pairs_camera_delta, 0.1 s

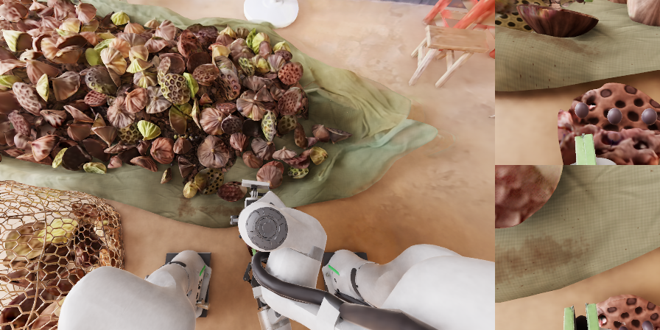R 5 193 621, -8 26 96, 100 4 7, 10. L 25 329 661, -28 -71 65, 95 -29 10, 0. Camera 779, 0 -32 -95

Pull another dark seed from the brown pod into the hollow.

R: position x=-20 y=-26 z=+5 rotation rx=+2.9 ry=-0.6 rz=+2.8 grip=-10 | L: position x=-2 y=+5 z=-4 rotation rx=-1.1 ry=-0.1 rz=-0.2 grip=+1
